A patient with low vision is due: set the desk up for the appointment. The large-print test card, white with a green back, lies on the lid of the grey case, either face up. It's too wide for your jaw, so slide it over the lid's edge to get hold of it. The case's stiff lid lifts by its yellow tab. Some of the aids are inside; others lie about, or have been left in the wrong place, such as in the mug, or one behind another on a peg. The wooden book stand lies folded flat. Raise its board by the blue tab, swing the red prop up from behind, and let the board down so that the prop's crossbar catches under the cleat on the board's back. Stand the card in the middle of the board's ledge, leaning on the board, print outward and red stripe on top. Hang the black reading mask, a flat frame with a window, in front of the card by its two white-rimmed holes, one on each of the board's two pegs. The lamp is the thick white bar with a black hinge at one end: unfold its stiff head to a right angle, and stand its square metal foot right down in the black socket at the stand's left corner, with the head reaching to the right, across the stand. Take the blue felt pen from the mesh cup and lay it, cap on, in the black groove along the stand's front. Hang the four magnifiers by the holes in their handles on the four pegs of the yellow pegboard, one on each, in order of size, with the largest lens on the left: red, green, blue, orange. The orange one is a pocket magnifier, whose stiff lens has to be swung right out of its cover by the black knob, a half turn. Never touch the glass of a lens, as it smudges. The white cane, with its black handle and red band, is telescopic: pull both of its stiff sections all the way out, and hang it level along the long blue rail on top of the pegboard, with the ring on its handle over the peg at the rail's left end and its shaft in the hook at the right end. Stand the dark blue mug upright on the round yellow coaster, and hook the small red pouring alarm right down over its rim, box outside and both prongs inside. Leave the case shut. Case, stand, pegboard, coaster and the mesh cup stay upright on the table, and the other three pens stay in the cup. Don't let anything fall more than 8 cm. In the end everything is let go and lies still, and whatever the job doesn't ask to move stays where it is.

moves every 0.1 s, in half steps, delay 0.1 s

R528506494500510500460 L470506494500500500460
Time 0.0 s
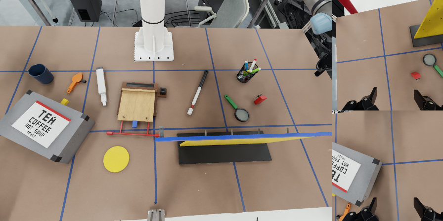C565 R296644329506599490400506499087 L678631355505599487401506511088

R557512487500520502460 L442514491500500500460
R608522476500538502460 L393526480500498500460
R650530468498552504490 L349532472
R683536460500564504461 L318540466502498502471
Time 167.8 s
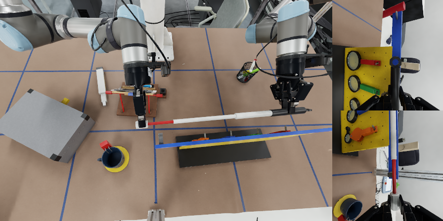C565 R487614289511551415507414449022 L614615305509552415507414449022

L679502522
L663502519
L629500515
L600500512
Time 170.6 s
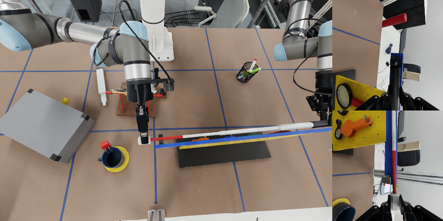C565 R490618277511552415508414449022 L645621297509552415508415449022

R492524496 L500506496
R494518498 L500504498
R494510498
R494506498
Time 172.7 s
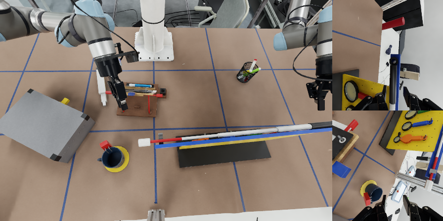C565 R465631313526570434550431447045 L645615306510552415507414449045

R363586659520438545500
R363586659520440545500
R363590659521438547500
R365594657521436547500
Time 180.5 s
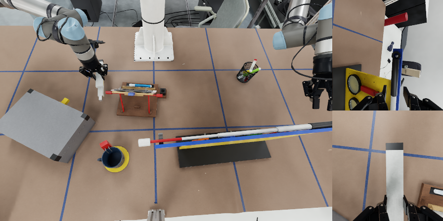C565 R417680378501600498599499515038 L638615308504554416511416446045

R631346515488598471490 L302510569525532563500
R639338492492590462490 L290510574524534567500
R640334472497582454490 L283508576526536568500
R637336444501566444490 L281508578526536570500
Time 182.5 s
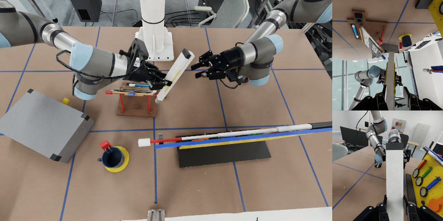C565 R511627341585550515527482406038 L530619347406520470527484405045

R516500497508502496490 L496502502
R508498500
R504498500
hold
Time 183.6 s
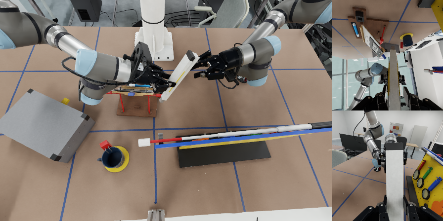C565 R513627341586548516526485405038 L528620347406520471526485405045

L427512478506502492500
L425514478504502494500
L429516480
L449512485
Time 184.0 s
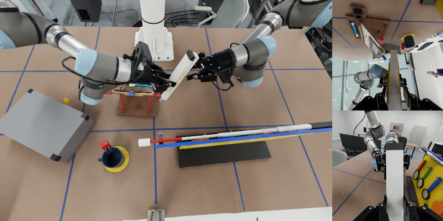C565 R513627341586548516526485405038 L520621344407523472525486404045

L466508492
L480504495
L490502497
L494502500
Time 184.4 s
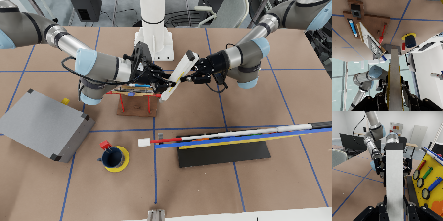C565 R513627341586548516526485405038 L517622343407524472525486404045

hold
hold
hold
hold
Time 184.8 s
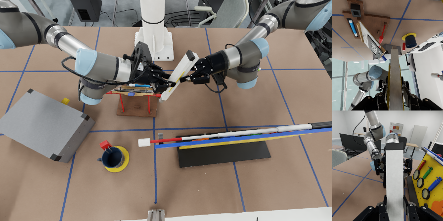C565 R513627341586548516526485405038 L516622343407524472525486404045

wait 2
L510500501498500506500
L518500501495498512500
L518500503495498512500
L514502503498498508500
L510502503
L506502500
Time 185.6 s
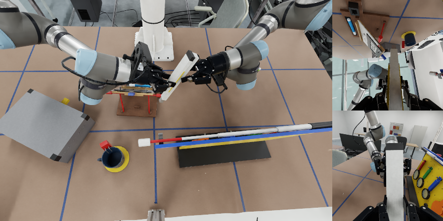C565 R513627341586548516526485405038 L518622343406519471526486405045

L504500500
hold
hold
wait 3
L500498500498500500460
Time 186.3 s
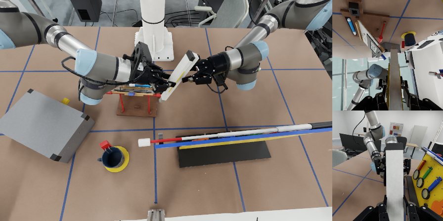C565 R513627341586548516526485405038 L518623343406519471526486405045

L500498500498500500460
L500498500498500500460
hold
R494498500498500504490 L500498500500500502469
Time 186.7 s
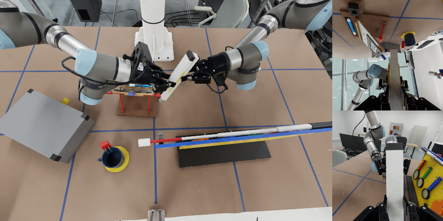C565 R513627341586548516526485405038 L518623343406519471526485405029

R490494499497500510490 L500500500500500502473
R474488501495502522490 L500500500500502502474
R460482500492504532490 L500502500502502500474
R448474497488506543490
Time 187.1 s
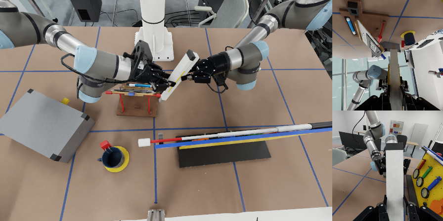C565 R511626341584553515527485405038 L518622343406518471526485405027

R440466497485508553490
R438456497485508559490
R436450498482508563490
R440444499482508563490
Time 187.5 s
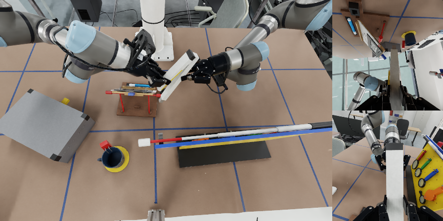C565 R506622340573568509527485405038 L518622343406518472526486404027

R442442501482508563490
R448436501482510565490
R454432503482510565490
R460428506482510565490
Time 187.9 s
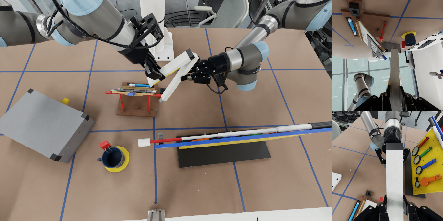C565 R500615339552585501527485405038 L518623343406519472526486404027

R463426508482510565490
R471426510482510565490
R475424513482510565490
R483422513482510565490
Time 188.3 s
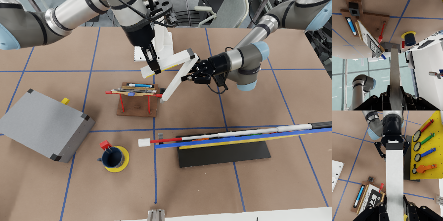C565 R496605340524597491526485405038 L518623343406519472526486404027

R487422515482508565490
R493422516482508565490
R499422516482508565490
R505422518482510565490
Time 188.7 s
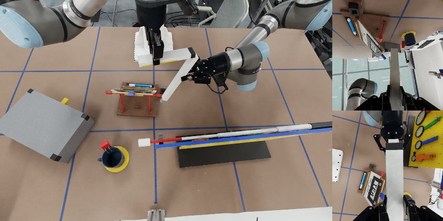C565 R495597341501599484527485405038 L518622343406519472526486404027

R511424519482510565490
R517430519483510561490
R519438519485510557490
R519450515487508545490
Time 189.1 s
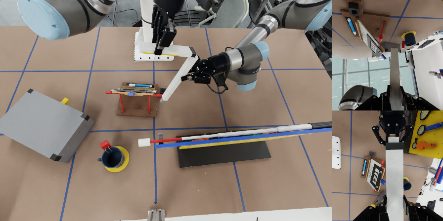C565 R496588342474594478527485405038 L518622343406519472526486404027

R515462513490506535490
R512476509495504524490
R508486506497502514490
R504492504498500508490
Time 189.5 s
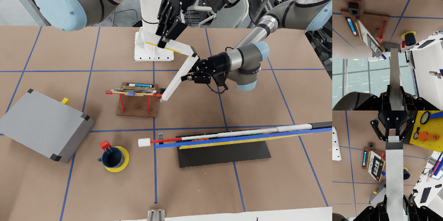C565 R498583344458587475526485405038 L518622343406519472526486404027

R504498504
hold
hold
hold
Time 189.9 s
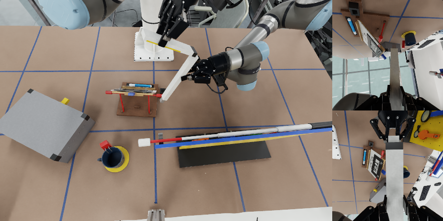C565 R498583344456586474527485405038 L518622343406518472526486404027

hold
hold
hold
hold
R500500500502500500519
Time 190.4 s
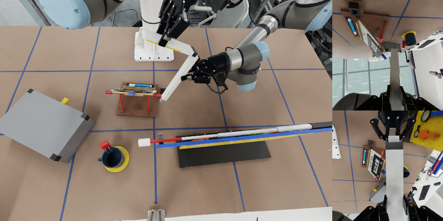C565 R498583344456586474527485405038 L518622344406518472526486404027

R500500500502500500519
R512476507502500500519
R523452513500500500519
R531434518500500500518
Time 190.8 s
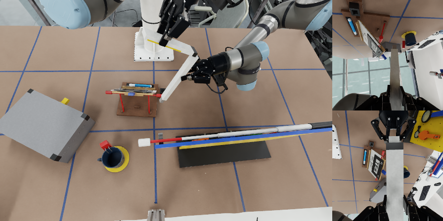C565 R499582345456586474527486405055 L518623343406519472526486404027

R535424520
R527440516 L501490526504502496490
R519458511 L501482554511504491490
R512476507 L488490600513512477490
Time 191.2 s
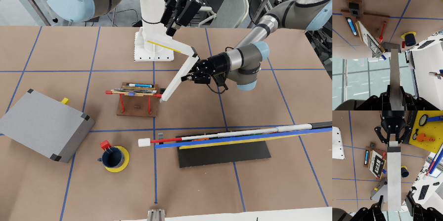C565 R503573347456586474527485405058 L519622344406520472526487404027

R506488502 L476502637516518463490
R502496500 L454550640511524449490
L435592631505528438490
L426626604511532439490
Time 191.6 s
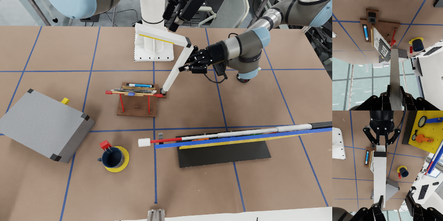C565 R504572348456586474527485405058 L516624357408534479519489402027

L423646582519534439490
L433634558525530449490
L442616543526524459490
L460582528522516473490
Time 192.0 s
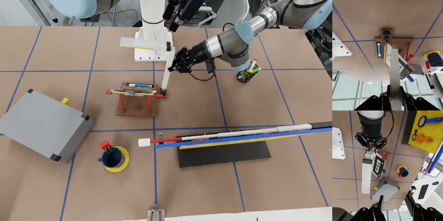C565 R504572347456586474527485405058 L507640367418557493504492400027

L475550519515510483490
L485526511509506490490
L492512508504504496490
L496504504
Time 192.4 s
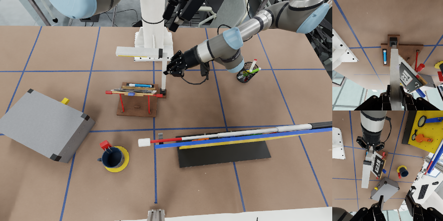C565 R504572347456586474527485405058 L504648369424564501498500400027

L496502504
hold
hold
hold
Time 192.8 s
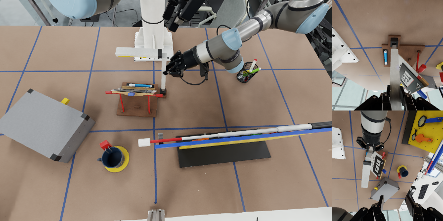C565 R503572347456586474527485405058 L503648370424565502497500400027

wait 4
L500506498
L498512498
L498516498
L500518498
L498518498
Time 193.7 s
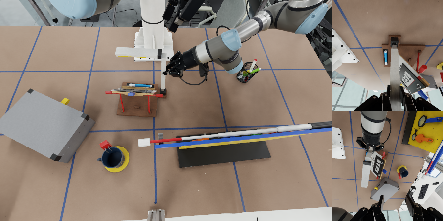C565 R503572347456586474527485405058 L503650370423564502497500400027

L500520498
L500516500
L500518500
L500518500
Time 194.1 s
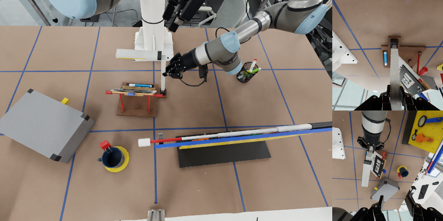C565 R503572347456586474527485405058 L503651370423564502497500400027

L500518500
L500516500
L500516500
L500514500
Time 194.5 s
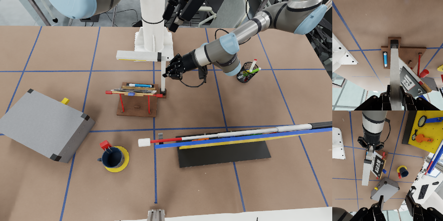C565 R503572347456586474527485405058 L503653370423564502497500400027

L500514500
L498514500
L498512498
L498510498
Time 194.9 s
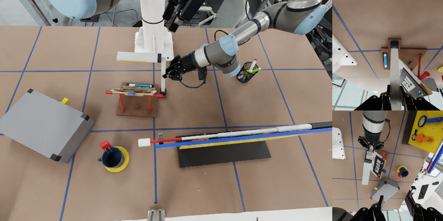C565 R503572347456586474527485405058 L503655370423564502497500400027

L500510498
L500508500
L500508500
L500508500
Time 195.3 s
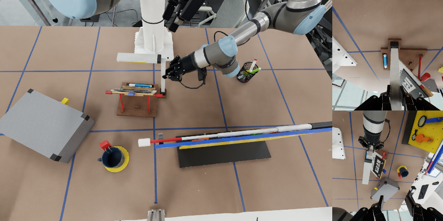C565 R503572347456586474527485405058 L503656370423564502497500400027

L500510500
L500510500
L500510500
L500510500
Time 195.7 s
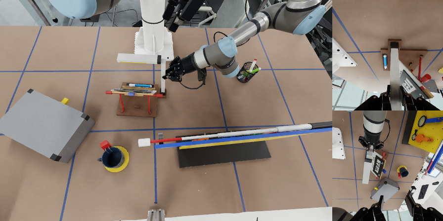C565 R503572347456586474527485405058 L503657370423564502497500400027

L500508500
L500508500
L500510498
L500510498
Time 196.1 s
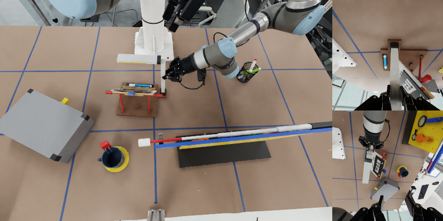C565 R503572347456586474527485405058 L503658370423564502497500400027

L502510498
L500500500500500500490
hold
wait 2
R475496487498512496500 L500500500500500500519
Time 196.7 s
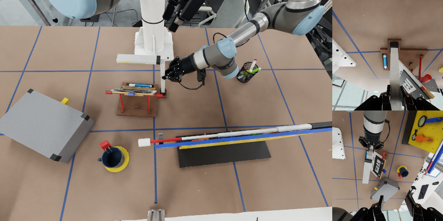C565 R503572347456586474527485405058 L503658370423564502497500400027

R451494473496522492500 L500500500500500500519
R407490449495540486500 L500500500500500500519
R370490429493554482500 L500500500500500500519
R343488413493566478500 L516488499500500500514
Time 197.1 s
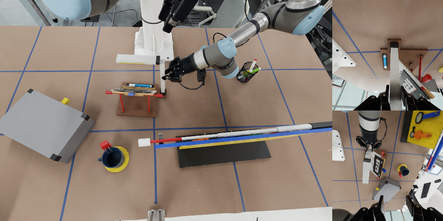C565 R499571345457587477519483403058 L503658370423564502497500400039

R323486404491574475500 L532474500
R321486404491574475500 L558452499
R321484404491574475500 L578436496
R346486419493564480500 L590426495
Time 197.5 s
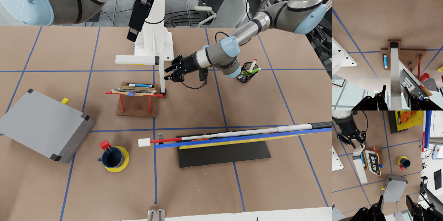C565 R479570334460590486489480403058 L506655370423564502497500400046

R372488431495554482500 L596420495
R410492453497536488500 L586428497
R444496471498522492500 L576438498
R469498484498512496500 L552456499
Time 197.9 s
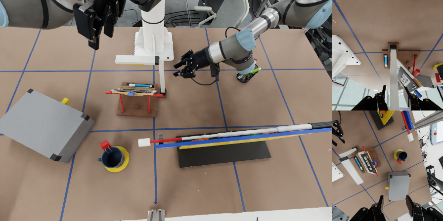C565 R462568325465593493464479409058 L518645369423564502497500400046

R484500491498506498500 L534472498
R492500496 L518484499
R494500498 L510492499
L506496498
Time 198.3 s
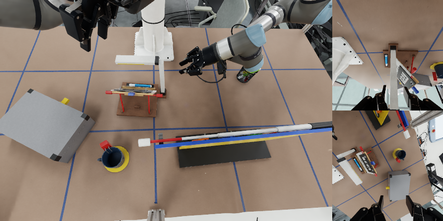C565 R461568324465593493462479410058 L521642369423564502497500400046

L504498498
hold
hold
hold
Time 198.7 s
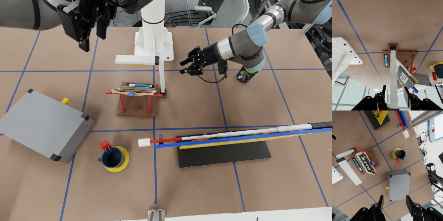C565 R460568323465594493462479410058 L522642369423564502497500400046

hold
hold
hold
hold
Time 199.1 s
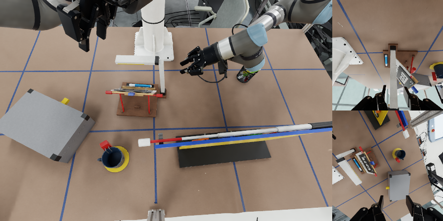C565 R460568324465594493462479410058 L522642369423564502497500400046

hold
hold
hold
hold
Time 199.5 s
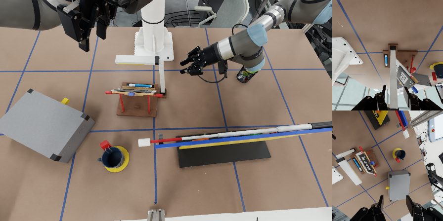C565 R460568323465594493462479410058 L522642369423564502497500400046

hold
hold
hold
hold
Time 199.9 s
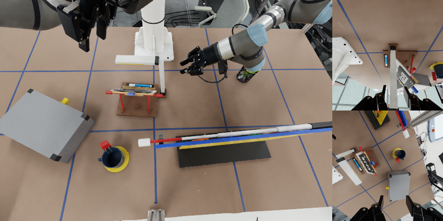C565 R460568323465594493462479410058 L522642369423564502497500400046

done
